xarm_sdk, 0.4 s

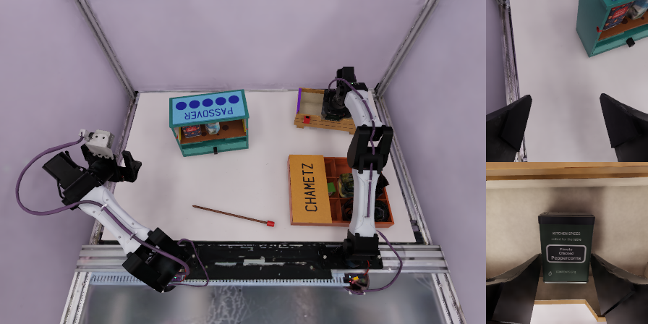R 575 -324 53, 48 -8 -87, -17 -99 0, 65. L 246 419 242, 89 -18 -43, -20 -98 1, 90. Camera -159 29 954, 49 3 -87, 1 -100 -2
right.set_servo_cartesian([575.5, -324.4, 52.6, 179.9, -29.0, -9.6])
right.set_gripper_position(617)
left.set_servo_cartesian([246.5, 418.7, 241.9, 179.2, -64.7, -10.6])
left.set_gripper_position(847)

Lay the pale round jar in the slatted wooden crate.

right.set_servo_cartesian([580.5, -323.6, 65.5, 180.1, -31.3, -9.7])
right.set_gripper_position(611)
left.set_servo_cartesian([246.4, 418.6, 242.1, 179.3, -64.8, -10.7])
